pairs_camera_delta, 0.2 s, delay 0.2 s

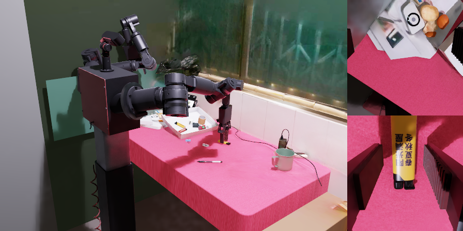R 311 149 2025, 1 93 36, 61 -29 74, 40. L -235 -280 2232, 22 83 52, 95 -7 -29, 86. Camera 861, 0 -94 -34

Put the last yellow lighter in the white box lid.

R: position x=-1 y=+11 z=+4 rotation rx=+0.0 ry=-0.1 rz=+0.0 grip=-4 | L: position x=-2 y=-1 z=+2 rotation rx=+0.0 ry=+0.1 rz=+0.0
